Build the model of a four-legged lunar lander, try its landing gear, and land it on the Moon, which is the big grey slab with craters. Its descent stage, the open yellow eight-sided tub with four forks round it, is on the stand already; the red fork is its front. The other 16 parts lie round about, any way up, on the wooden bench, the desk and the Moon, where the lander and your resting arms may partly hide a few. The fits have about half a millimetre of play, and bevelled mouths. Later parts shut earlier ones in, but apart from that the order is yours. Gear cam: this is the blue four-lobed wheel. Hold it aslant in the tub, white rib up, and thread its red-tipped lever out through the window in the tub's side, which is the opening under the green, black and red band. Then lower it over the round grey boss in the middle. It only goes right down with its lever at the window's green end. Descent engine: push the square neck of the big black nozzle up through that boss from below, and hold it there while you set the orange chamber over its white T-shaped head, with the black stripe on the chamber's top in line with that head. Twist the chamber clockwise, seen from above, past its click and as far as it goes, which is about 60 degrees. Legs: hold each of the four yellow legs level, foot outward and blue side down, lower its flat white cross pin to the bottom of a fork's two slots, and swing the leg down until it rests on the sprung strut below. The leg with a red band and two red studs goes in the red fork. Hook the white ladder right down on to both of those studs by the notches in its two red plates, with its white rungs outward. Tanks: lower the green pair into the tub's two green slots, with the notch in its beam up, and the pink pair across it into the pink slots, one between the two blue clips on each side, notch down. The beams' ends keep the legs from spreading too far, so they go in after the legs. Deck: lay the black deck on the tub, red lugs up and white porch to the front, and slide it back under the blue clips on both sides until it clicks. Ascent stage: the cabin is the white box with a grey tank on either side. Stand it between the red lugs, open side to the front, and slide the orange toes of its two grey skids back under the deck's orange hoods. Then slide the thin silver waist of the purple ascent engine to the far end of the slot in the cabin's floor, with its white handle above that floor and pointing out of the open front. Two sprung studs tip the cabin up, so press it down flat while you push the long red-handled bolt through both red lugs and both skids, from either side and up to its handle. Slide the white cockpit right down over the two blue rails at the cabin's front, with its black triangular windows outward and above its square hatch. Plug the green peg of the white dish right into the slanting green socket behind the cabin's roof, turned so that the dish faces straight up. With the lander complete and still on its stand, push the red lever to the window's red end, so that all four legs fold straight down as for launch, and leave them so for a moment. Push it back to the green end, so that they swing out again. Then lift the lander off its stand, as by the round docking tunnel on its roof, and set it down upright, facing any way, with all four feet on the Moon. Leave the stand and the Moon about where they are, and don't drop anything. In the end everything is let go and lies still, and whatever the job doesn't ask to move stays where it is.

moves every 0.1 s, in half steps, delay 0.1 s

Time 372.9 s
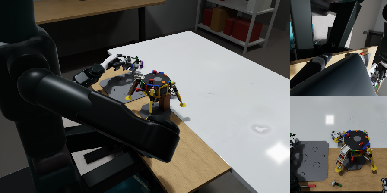C536 R474664424457571555453430553027e508597343 L479650554593497537463496593028e396659473

L519364517523512488490
L517366509523512488490
L516368503523512490490
L515368491525514488490e544482527
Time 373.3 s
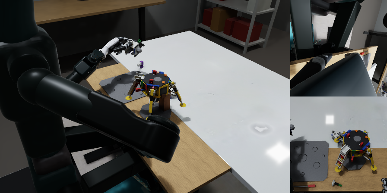C536 R474664424457571555453430553027e508597343 L483626556595487528471485594028e401656480

L515368483527514488490e551478520
L512368477525512486490
L514370467527514486490
L511372459529516488490
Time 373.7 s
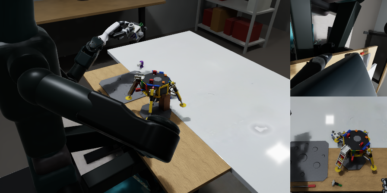C536 R474664424457571555453430553027e508597343 L485603553596477516478472593028e408653486

L510376453529516488490e544474523
L506380444531518486490e549472516
L504382440529516484490
L503390432529518486490
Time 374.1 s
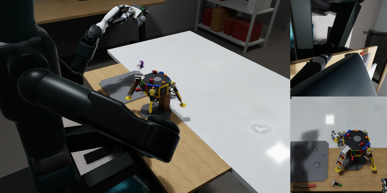C536 R474664424457571555453430553027e508597343 L487581544595470500486455588028e414648491

L504396422531520488490
L498400414533520488490
L497406408535522489490
L495416401535524489490e528470524
